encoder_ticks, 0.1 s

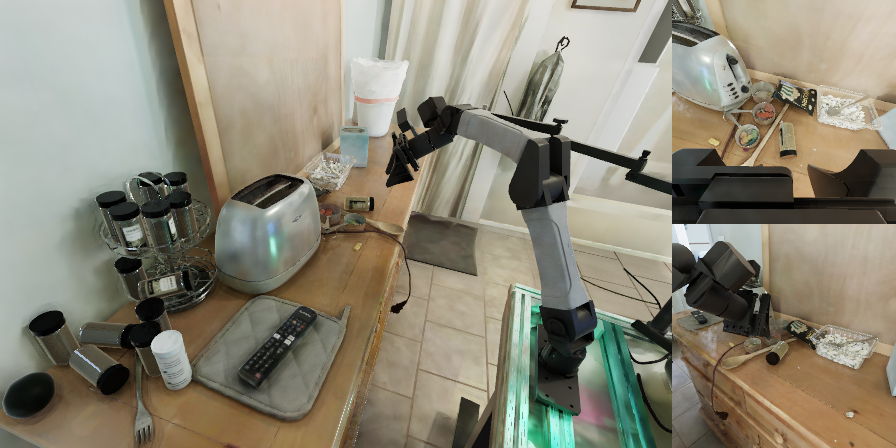R joints -37 126 129 -54 -41 -47, 479 -251 122, 77 24 -58, 37 -92 10, 68. Camera 233 592 511, 37 -76 -54, -89 -46 4
1626,3486,3517,1433,1577,1519,68

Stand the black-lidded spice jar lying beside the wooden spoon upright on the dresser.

1620,3534,3556,1395,1555,1489,68
